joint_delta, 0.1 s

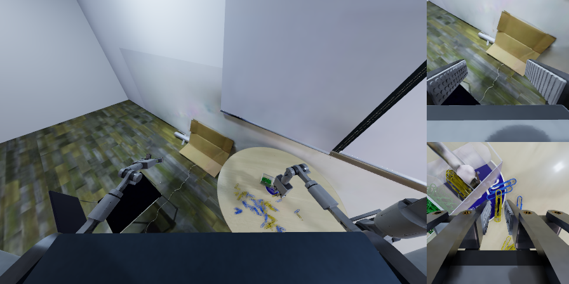R joints -91 84 92 -88 14 82 81, 410 -460 33, 5 -17 -98, -94 -33 1, 22. L joints 74 103 -93 -80 8 42 -19, 615 426 184, 76 -3 -65, -1 -100 3, 81. Torso joints 307. Base. Camera 59 -2 904, 71 0 -70, -1 -100 -1

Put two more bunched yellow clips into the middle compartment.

R500502500507499493499503 B500500500
